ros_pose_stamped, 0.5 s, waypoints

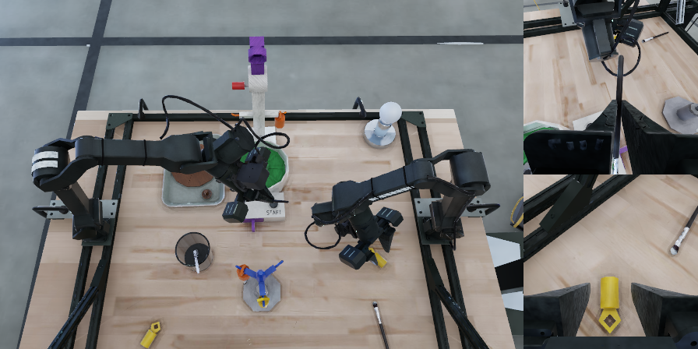R -78 -297 49, -48 -47 -74, -70 72 0, 43. L 29 -6 183, -25 -72 -65, -94 34 -1, 5. Camera -294 4 1020, 42 1 -91, 0 -100 -1
right_pose: {position: {x: -0.0776, y: -0.2969, z: 0.0493}, orientation: {x: 0.351, y: -0.863, z: 0.136, w: 0.336}}
right_gripper: {position: 0.0433}
left_pose: {position: {x: 0.0294, y: -0.0063, z: 0.1828}, orientation: {x: 0.521, y: -0.743, z: 0.244, w: 0.342}}
left_gripper: {position: 0.0048}

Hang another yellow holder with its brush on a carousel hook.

right_pose: {position: {x: -0.0774, y: -0.2980, z: 0.0152}, orientation: {x: 0.351, y: -0.864, z: 0.137, w: 0.335}}
right_gripper: {position: 0.0442}
left_gripper: {position: 0.0000}
